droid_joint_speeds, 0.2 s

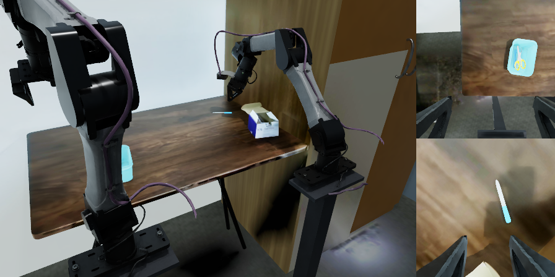R joints -6 138 123 -59 -17 -48, 535 -319 98, 30 25 -92, 70 -72 3, 45. L joints 12 74 90 -79 5 12, 272 352 308, 44 0 -90, -1 -100 0, 89. Camera -462 357 549, 76 -43 -48, -49 -87 0

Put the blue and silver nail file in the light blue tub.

[0.01, 0.29, 0.26, 0.19, -0.12, 0.21, 0.52, 0.00, 0.00, 0.00, 0.00, 0.00, 0.00, 0.00]
